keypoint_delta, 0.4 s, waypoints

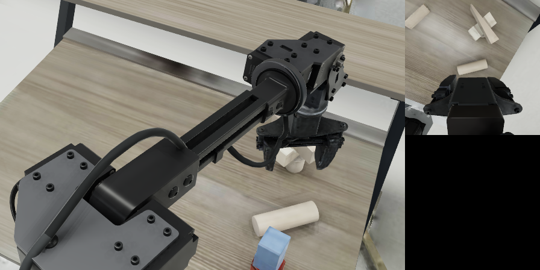R 112 453 336, 3 100 3, 100 -3 3, 55. Camera 603, 0 78 63, 100 0 0

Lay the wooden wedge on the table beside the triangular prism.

R518517576502499459490501533
